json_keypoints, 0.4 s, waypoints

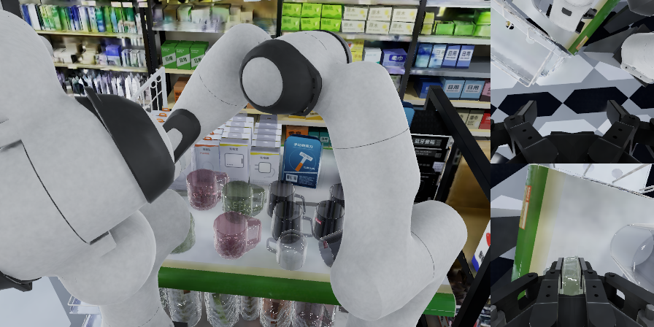R 287 301 70, 1 1 -100, 97 24 2, 17. L 169 460 407, 0 0 -100, -76 -65 0, 85. Camera -472 -45 838, 81 10 -58, 12 -99 0
{"right": {"points": [285.7, 299.4, 189.7, 269.3, 296.1, 69.5, 305.5, 305.3, 70.1]}, "left": {"points": [170.0, 460.2, 526.9, 129.4, 426.4, 407.0, 209.5, 494.2, 406.7]}}

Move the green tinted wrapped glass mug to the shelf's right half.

{"right": {"points": [284.6, 281.9, 301.0, 274.9, 279.7, 181.0, 294.3, 284.5, 181.0]}, "left": {"points": [169.8, 460.0, 526.8, 129.1, 426.3, 407.0, 209.3, 494.0, 406.7]}}
